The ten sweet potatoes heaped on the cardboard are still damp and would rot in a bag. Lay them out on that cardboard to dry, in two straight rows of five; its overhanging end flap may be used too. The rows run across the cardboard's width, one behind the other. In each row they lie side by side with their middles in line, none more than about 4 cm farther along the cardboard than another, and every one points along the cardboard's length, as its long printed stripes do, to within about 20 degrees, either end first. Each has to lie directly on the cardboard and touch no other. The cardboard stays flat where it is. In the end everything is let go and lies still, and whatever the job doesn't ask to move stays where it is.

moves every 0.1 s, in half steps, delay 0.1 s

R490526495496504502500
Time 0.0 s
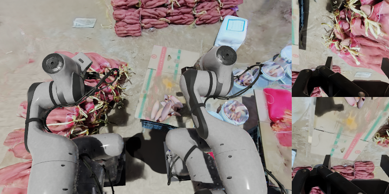C562 R560678383496588547400499493089e556634234 L420678374496589546400498494089e445633227

R481550490492506501500
R464594482481516504500
R450624477473524505500
R441646473465532506500
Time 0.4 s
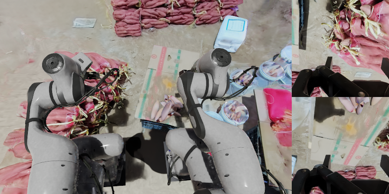C562 R558684382496590543400499495089e556634234 L420678374496589546400498494089e445633227

R439656473459538508500
R438658475455542509493
R438660477453544509493
R436660479451542509493
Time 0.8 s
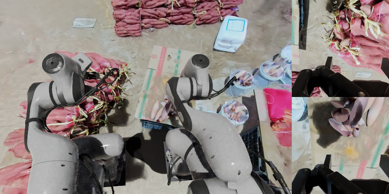C562 R549707376499597524401496512087e553626241 L420678374496589546400498494089e445633227

R434662481451542509500
R435656483457536509500
R437650485463532508500
R445628492475522507500
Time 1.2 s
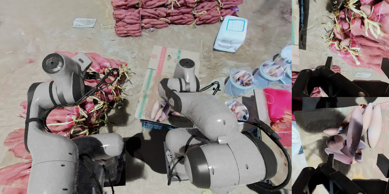C562 R542730370498600501405498532079e551613262 L420678374496589546400498494089e445633227

R452610495483514504500
R462582500492510503500
R472562503496506502500
R479534506
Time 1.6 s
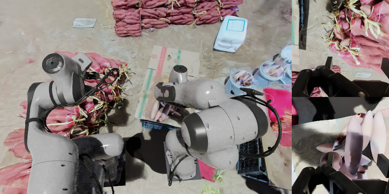C562 R536750367496599490408500540079e549606286 L420678374496589546400498494089e445633227

R483516508
R485502508
R485496510
R485494508
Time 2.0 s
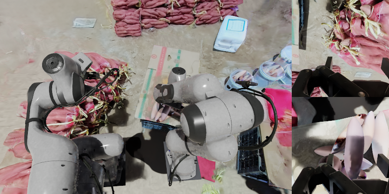C562 R536754367496599489408501540079e549606292 L420678374496589546400498494089e445633227

R485496508
R487496507
R492498503
hold
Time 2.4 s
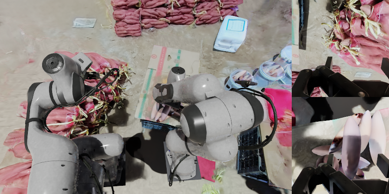C562 R534753368495599490409500541079e549606292 L420678374496589546400498494089e445633227

hold
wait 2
R498528498500502500500
R494556497500506500500
R493584491498506500500
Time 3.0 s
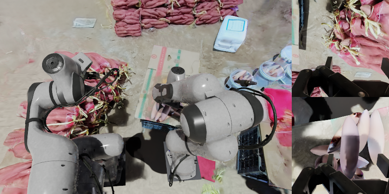C562 R533754369495599491409499542079e549606294 L420678374496589546400498494089e445633227

R494602485496506500500
R496598483
R496590485
R497568488
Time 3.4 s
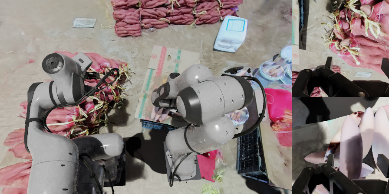C562 R532766368495599491411499545079e547607308 L420678374496589546400498494089e445633227

R497550494
R496528500
R496514502
R498506504
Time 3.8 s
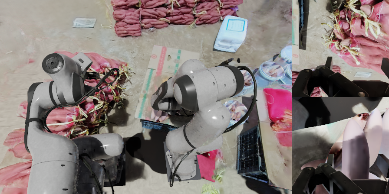C562 R532773366495599490411500546079e546609319 L420678374496589546400498494089e445633227

hold
R500502500500498502460
R500502500500498500460
R500502500500496500460
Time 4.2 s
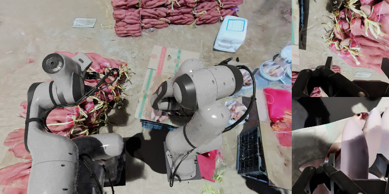C562 R532774367495599490411500546071e546610320 L420678374496589546400498494089e445633227

R502502500500496500460
R502502500500496500460
R502502500500496500460
R502502500500498500460
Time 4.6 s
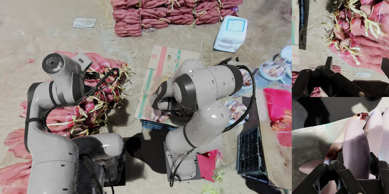C562 R532774367495599490411500546048e546610320 L420678374496589546400498494089e445633227

R502502500500498500460
R502472500
R502442502
R506392517498498500490
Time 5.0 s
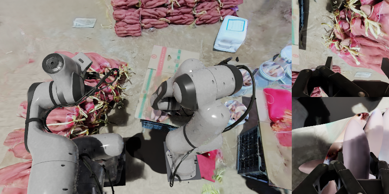C562 R532774367495599490411500545048e546609318 L420678374496589546400498494089e445633227

R510344533498496502490
R526340579498492502490
R540354613498490500490
R553406641494488499490
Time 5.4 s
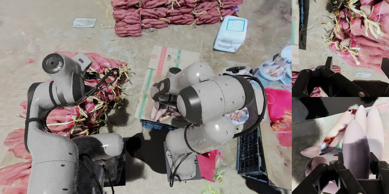C562 R531758374493599488409499542048e548607307 L420678374496589546400498494089e445633227

R557456657488486501490
R558500667484486500490
R556528675482484502490
R553542681480484502490
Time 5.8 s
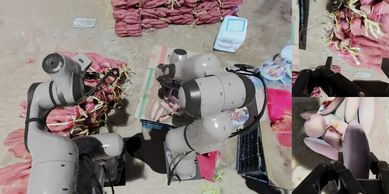C562 R537748397493599488406498535048e550608314 L420678374496589546400498494089e445633227

R552544685480484502490
R552548685482484500490
R553550683482484500490
R549564664484486500490
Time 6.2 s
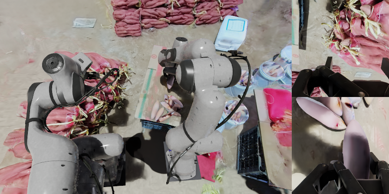C562 R543755422493598481404498527048e552619339 L420678374496589546400498494089e445633227

R545576646486488500490
R537586605488492499490
R529590569490496497490
R524574539492498497490
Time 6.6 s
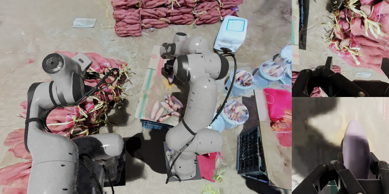C562 R547768441493597477402498522048e554635358 L420678374496589546400498494089e445633227

R520554520494498497490
R519530514
R519514514
R521506514
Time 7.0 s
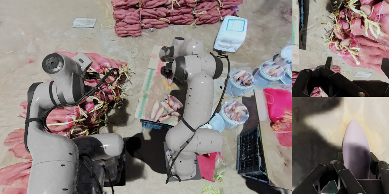C562 R547780443493596474402498521048e554644365 L420678374496589546400498494089e445633227

R519506512
R519512512
R517516512
R517516512
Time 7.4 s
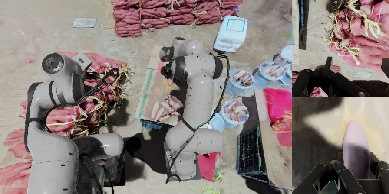C562 R547781444493596474402498520048e554645365 L420678374496589546400498494089e445633227

R515516512
R513516511
R513514509
R511514509
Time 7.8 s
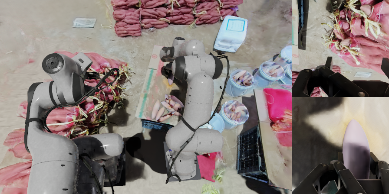C562 R548781444493596474402499520048e554645365 L420678374496589546400498494089e445633227

R511514509
R511514509
R511514509
R511514509500500498520
R511514509500500498520
R511514509500500498520
R511510509500502498512
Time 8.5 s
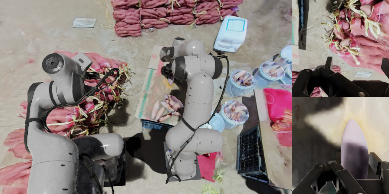C562 R548782444493596474402499520059e554646366 L420678374496589546400498494089e445633227

R511502509
R510492505
R508490503
R504490498
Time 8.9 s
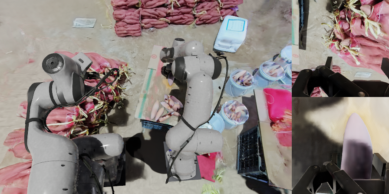C562 R549784446494596474402499520067e554648367 L420678374496589546400498494089e445633227

R501492494
R499494492
R497494492
R497494492
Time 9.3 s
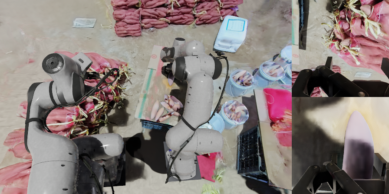C562 R550783446494597475402499521067e555648367 L420678374496589546400498494089e445633227

R500464500
R503432508
R509380511496514504500
R515340514493528507500
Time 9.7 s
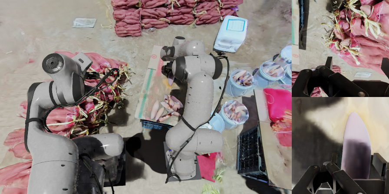C562 R550779447494596474402499522067e555646366 L420678374496589546400498494089e445633227

R522332468489548513504
R524342426486562519500
R528392370483576524508
R529436328481584526500
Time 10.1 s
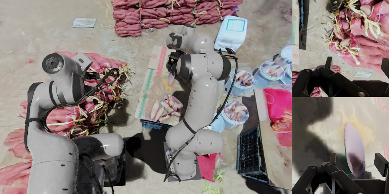C562 R554756445484595472410497544072e558635358 L420678374496589546400498494089e445633227

R528474300479590526506
R525492289479592526500
R522498293484592522506
R522498297486590519500
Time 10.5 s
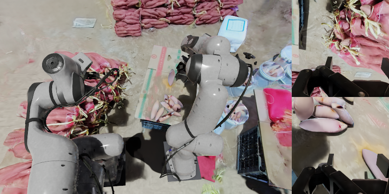C562 R560751418459587472437496578079e563622343 L420678374496589546400498494089e445633227

R519498307490582515506
R516498317493574513500
R507502344497556508500
R502508367500540504500
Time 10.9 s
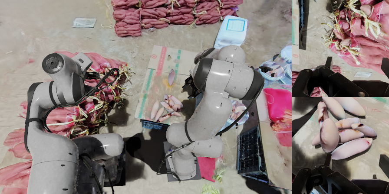C562 R565753389443580482471501596085e565614328 L420678374496589546400498494089e445633227

R489516416504526500500
R479522453508516499500
R481516486510510497500
R490510501510506497500
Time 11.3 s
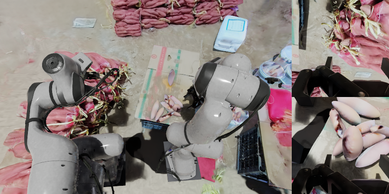C562 R564755374440579486483504598085e564610319 L420678374496589546400498494089e445633227

R495504510510504497500
R498500514510504497500
R498500514510504499500
R498498514510504499500
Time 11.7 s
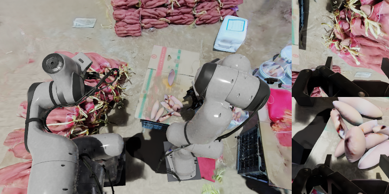C562 R564756373440579487484504599085e564610319 L420678374496589546400498494089e445633227

R497498510508502499500
R499498506506500499500
hold
hold
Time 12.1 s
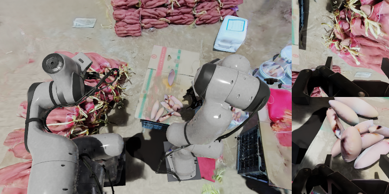C562 R563756375440580491485500599085e563610318 L420678374496589546400498494089e445633227

hold
hold
hold
hold
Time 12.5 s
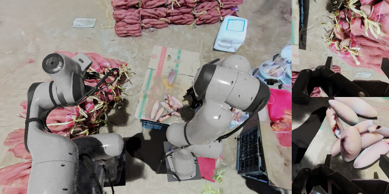C562 R563756375440580491485499599085e563610318 L420678374496589546400498494089e445633227

hold
R480522498500504498500
R462544496500508498500
R447564492498508498500
R439578489496506498500
R447578492
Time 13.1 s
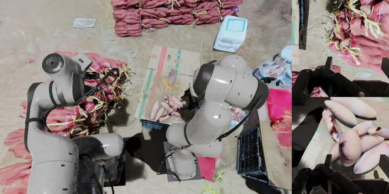C562 R558760375441580495489498599085e562610319 L420678374496589546400498494089e445633227

R454574493
R468560497
R476548499
R486532502
